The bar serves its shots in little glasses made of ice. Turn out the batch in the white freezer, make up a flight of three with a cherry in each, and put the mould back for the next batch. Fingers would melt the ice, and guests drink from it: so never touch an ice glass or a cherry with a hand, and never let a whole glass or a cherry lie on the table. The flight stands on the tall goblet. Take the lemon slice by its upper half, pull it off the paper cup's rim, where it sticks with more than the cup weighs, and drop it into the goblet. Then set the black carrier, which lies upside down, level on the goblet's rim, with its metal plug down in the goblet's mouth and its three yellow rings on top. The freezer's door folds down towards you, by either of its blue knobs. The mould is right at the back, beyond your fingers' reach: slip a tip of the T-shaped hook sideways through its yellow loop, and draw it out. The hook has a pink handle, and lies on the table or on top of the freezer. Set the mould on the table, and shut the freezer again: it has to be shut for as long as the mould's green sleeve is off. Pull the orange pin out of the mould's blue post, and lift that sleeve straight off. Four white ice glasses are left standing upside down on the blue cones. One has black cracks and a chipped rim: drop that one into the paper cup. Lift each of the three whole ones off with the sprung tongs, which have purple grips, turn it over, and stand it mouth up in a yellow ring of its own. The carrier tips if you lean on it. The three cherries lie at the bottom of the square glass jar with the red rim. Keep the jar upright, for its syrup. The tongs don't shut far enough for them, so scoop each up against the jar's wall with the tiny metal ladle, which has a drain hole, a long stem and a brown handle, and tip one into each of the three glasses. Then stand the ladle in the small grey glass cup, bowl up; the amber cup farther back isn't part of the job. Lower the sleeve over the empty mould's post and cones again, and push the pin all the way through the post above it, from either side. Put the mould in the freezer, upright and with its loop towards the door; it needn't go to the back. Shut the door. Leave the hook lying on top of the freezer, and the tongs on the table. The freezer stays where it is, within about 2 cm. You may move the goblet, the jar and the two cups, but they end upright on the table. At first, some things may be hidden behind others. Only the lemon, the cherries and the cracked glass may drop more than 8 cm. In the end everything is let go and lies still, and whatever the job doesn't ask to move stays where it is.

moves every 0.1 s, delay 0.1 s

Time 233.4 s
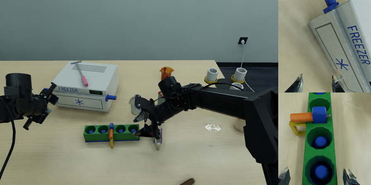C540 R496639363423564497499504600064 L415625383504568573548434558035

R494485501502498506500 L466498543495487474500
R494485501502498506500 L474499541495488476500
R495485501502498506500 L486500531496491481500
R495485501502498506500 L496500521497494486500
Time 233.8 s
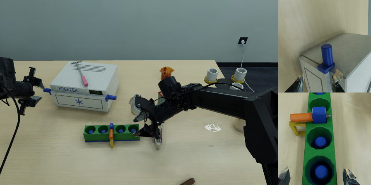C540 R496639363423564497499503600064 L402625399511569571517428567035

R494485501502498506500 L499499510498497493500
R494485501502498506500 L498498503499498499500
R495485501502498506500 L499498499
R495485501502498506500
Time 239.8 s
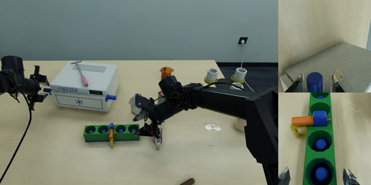C540 R495638363422562497498503600064 L403631409512570571511428569035

R501472501502504506500 L500500500500500500476
R507454503503510509500 L500500500500500500485
R511441505504514511500 L499498501501500500495
R513435507505516511500 L500498501501500500495
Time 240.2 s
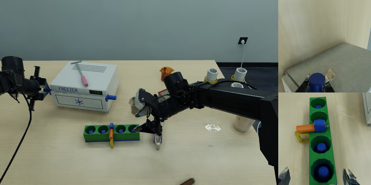C540 R499626363418557506509502600064 L403632408512570570511429569017

R513436507505517511500 L500498501501500500495
R510451505504513509500 L498497492497500500505
R507463505504509507500 L496497483493500501500
R502482501501504504500 L495501472489500502500
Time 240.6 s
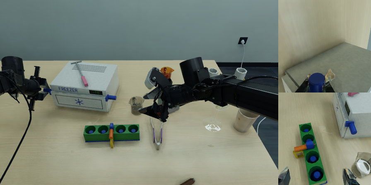C540 R503608365416549523527499596064 L403632407511572569511430571017

R499493497499500502500 L495504465486501502500
R498496497 L495510465485501502500
R498495498 L495514467485501502500
R498494500501499502500 L496520471485501502500
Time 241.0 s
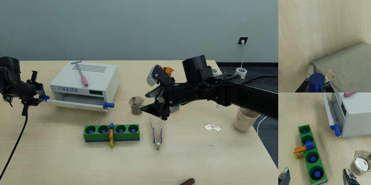C540 R504608364417550524528502596064 L401635396509582556513443581017

R498494500502499502500 L497524475485501502500
R498494500502499502500 L498525481486500502500
R498494500502499502500 L499525486488500502500
R498493501502499502500 L499520492491500501500
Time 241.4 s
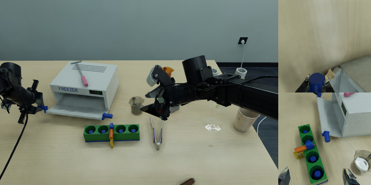C540 R504608364417550524528502596064 L400643389507590542515457589017

R498493501502499502500 L499514496493500501500
R498494500 L500508499495500501500
R498494500 L500506500496500500500
R499494500 L500503500
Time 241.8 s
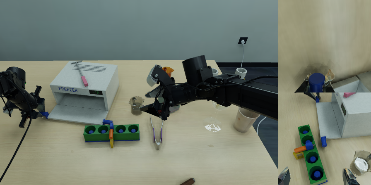C540 R504608364416549524528501596064 L400648388506594534515465592017

R499494500
R498495500
R498495500
R498494500
R498494500
R498495500
R499495500
R499495500
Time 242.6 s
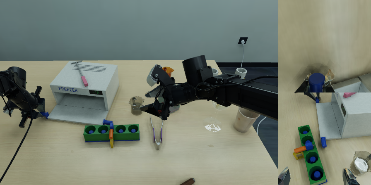C540 R504607364416549524528501596064 L400648388506594534515466593017

R498495500
R498495499
R498495499
R498495500
R498495500
R498495500
R499495500
R499495500
R499496500
R498496500
R498496500
R499496500
R499496500
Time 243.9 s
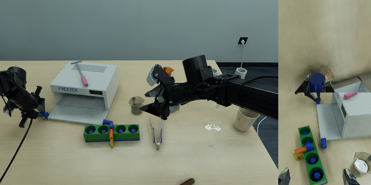C540 R503607364416549524528501596064 L400648388506594534515466593017

R499497500
R499497500
R499497500
R500499500 L500501501501500500524
R501500501500500500500 L500501501501500500524
L500500499500500500515
L501499496
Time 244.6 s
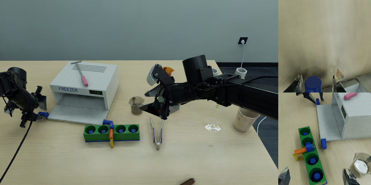C540 R503607364416548524527501596064 L400649389506593536515464592039

L500491493
L499482490
L505473482500502503500
L511466478502505505500
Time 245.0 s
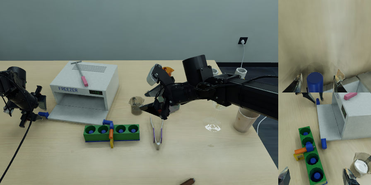C540 R503607364416548524527501596064 L400646388507593535515464592039

L525472473508510512500
L540483470512515518500
L551487469516519523500
L552485470519520525500
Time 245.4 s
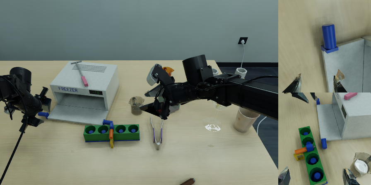C540 R503607364416548523527501596064 L415639375497589545537459583039

L551485470520520525500
L551486470520520525500
L551488470520519525500
L551488470520518526500
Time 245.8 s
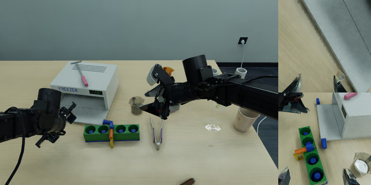C540 R503607364416548523527501596064 L437636362488573567571459558039

L552490470520518525500
L552491469520518525500
L551495471520517525500
L551496473521516524500
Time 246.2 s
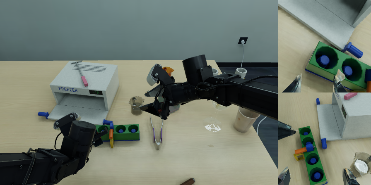C540 R503607364416548523527501596064 L460635350490552585593475527039

L541502481519513521500
L531506487517510518500
L517507495513507513500
L509507500511505510500
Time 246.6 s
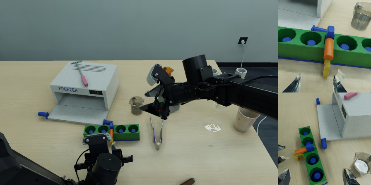C540 R503607364416548523527501596064 L475640344496533594600494506039

L503504502506503506500
L502502500501502503500
hold
hold
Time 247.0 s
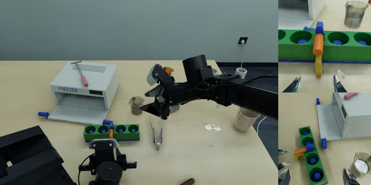C540 R503607364416548523527501596064 L476642345498529596600498503039

hold
hold
hold
hold
